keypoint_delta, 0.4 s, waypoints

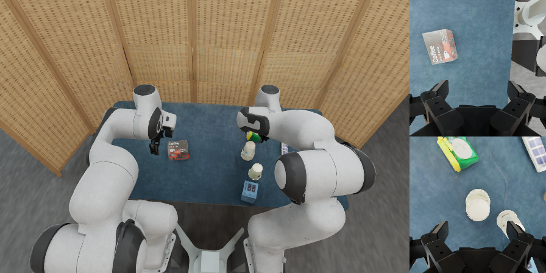R 259 955 649, -1 100 0, 76 1 -65, 85. L -190 853 530, -1 100 -2, -9 -2 -100, 85. Camera 1152, 1 83 56, 100 -1 0

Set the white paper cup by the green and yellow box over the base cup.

R500501499498501502504500496
